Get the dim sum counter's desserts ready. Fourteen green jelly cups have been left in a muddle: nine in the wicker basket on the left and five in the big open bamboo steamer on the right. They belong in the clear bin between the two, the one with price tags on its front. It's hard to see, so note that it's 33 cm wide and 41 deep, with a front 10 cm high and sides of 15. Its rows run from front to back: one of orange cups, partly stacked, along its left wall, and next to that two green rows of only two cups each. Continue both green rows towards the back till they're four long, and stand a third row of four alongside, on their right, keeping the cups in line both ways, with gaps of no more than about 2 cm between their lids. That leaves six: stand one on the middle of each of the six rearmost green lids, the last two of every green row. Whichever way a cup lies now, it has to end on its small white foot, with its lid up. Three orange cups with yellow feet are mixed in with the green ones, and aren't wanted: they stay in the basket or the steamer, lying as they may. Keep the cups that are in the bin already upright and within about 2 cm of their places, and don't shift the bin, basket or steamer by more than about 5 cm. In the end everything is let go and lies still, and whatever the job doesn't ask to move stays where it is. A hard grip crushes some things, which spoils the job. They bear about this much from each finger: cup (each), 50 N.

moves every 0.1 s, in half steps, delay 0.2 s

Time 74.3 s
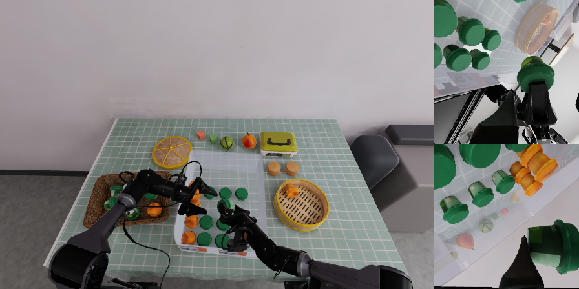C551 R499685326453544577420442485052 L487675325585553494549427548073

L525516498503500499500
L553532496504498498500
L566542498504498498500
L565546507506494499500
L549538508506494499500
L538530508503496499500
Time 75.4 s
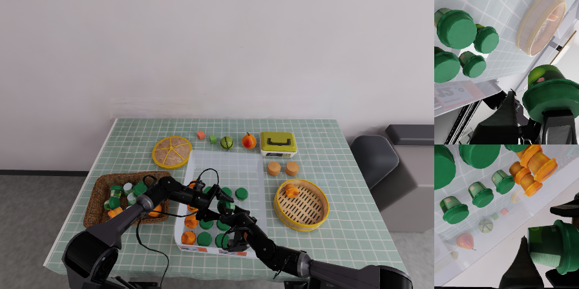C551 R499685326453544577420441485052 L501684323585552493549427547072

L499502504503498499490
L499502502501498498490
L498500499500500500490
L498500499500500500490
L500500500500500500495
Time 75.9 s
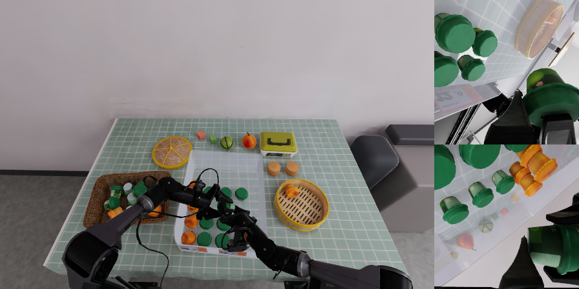C551 R499685326453544577420441485052 L502684324585552495548426546059

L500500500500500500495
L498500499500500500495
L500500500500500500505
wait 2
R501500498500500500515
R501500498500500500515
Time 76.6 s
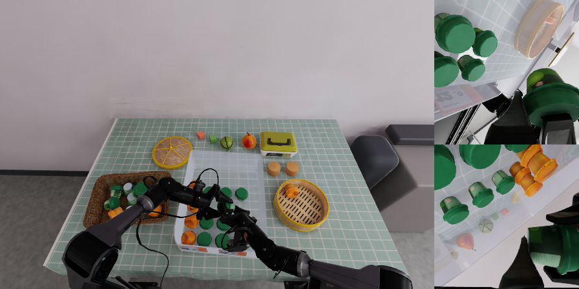C551 R499686326453544577420441485052 L502684324585552495548426546058

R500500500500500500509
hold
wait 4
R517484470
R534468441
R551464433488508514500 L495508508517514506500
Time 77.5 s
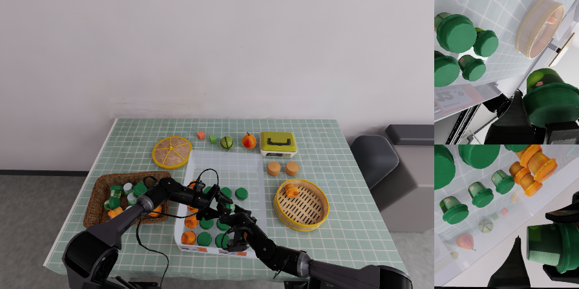C551 R499685326453543577421441485065 L501685324585552495548426546058

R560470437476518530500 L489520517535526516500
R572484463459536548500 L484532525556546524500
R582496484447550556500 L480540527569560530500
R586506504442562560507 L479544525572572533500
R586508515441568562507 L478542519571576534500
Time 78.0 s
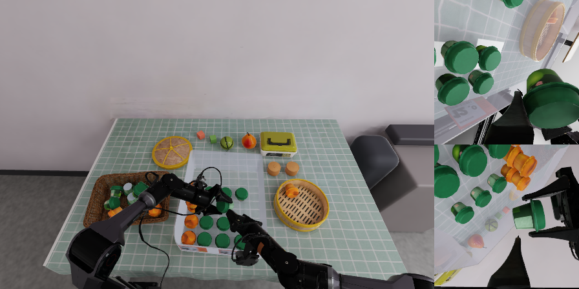C551 R508676315452543576433426500065 L500687328580560494559423522059

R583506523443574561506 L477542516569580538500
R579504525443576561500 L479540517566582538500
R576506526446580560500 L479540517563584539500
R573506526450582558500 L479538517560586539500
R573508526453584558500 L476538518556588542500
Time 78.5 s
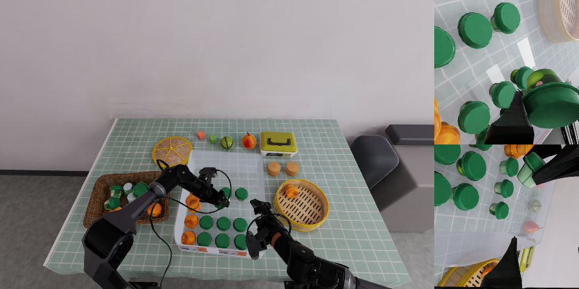C551 R525677319470557577482418554074 L497695333560580492568445452059

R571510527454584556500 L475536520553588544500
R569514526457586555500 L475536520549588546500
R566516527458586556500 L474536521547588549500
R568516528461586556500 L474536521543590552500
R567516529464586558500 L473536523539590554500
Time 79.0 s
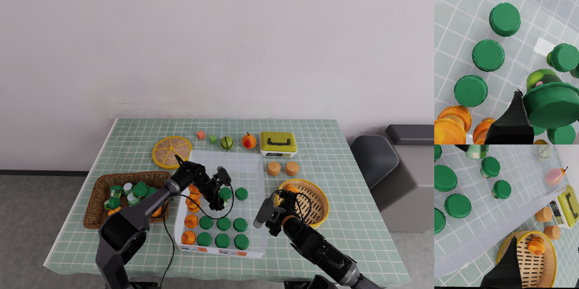C551 R541677325489571569551444565074 L494701337532595498531488406059

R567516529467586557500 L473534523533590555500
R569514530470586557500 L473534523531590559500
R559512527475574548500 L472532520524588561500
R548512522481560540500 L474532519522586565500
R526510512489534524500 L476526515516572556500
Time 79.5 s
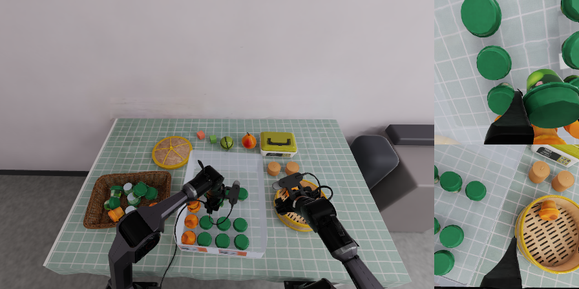C551 R556679331499583555596485525074 L490709341501599512466512406059

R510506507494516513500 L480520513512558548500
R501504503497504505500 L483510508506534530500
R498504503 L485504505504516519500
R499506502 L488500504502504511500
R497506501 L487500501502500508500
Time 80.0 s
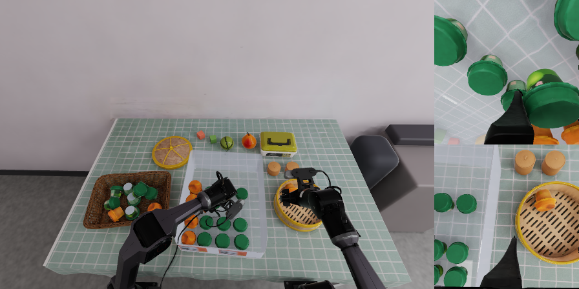C551 R561679333499586551600498505074 L488713343481595525428503431059

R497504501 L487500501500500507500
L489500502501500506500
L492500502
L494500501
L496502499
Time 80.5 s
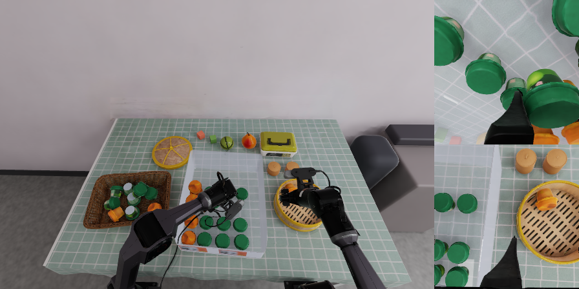C551 R561680334499587550600499505074 L487713344479594526427502432059

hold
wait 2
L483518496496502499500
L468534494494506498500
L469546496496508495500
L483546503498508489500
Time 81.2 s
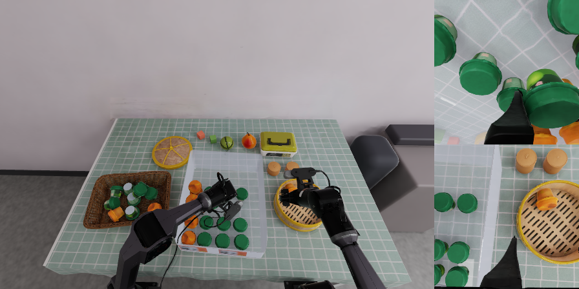C551 R560680334499587550600499505074 L485715343476594524426498432059

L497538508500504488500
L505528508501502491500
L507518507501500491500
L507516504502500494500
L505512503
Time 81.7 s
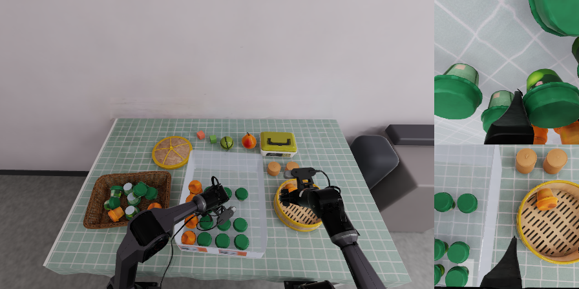C551 R560680334499587550600499505074 L481724342478595523424498435059

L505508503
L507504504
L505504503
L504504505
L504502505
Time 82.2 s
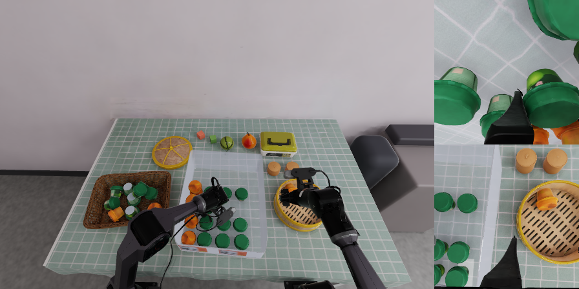C551 R560680334498587550600499505074 L480725342478595523423498436059

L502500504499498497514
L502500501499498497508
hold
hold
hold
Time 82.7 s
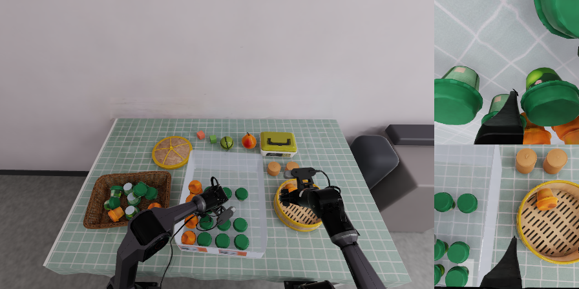C551 R560680334498587550600499505074 L481726343479595524424499436068

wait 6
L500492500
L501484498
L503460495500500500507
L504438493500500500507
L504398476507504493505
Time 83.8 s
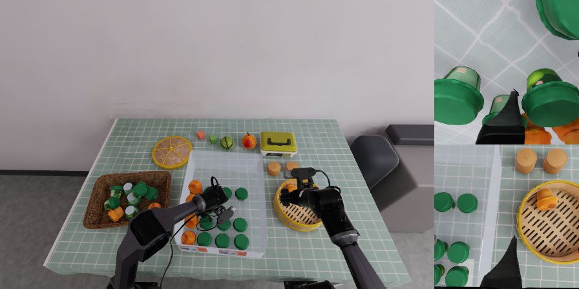C551 R560680334498587550600499505074 L481725343480595523424500435068

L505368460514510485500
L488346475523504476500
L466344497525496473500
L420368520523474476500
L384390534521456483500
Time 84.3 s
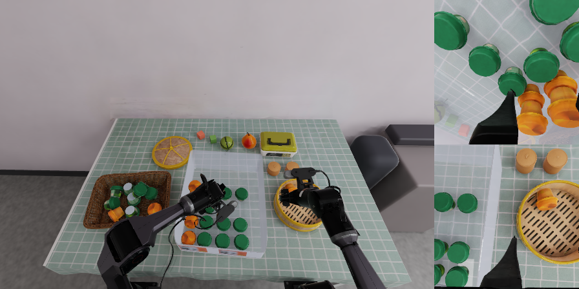C551 R560680334498587550600499505074 L483701341493594534425517437073

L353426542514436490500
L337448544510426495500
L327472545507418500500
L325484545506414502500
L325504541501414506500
